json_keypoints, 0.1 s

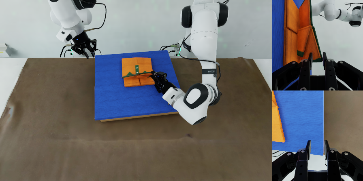R 323 -261 201, -2 21 -98, 7 -97 -21, 32. L 424 81 157, -85 -52 -10, -13 3 99, 26. Camera 1036 -40 884, -57 3 -82, 2 100 2
{"right": {"points": [325.9, -286.0, 318.2, 321.5, -235.8, 206.3, 325.3, -286.1, 195.4]}, "left": {"points": [526.6, 143.1, 168.4, 421.4, 81.9, 179.4, 427.4, 80.7, 133.7]}}

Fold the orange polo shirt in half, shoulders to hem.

{"right": {"points": [325.9, -286.0, 318.2, 321.5, -235.5, 206.3, 325.3, -286.2, 195.4]}, "left": {"points": [527.5, 143.0, 158.6, 422.8, 80.9, 169.3, 428.8, 79.8, 124.1]}}
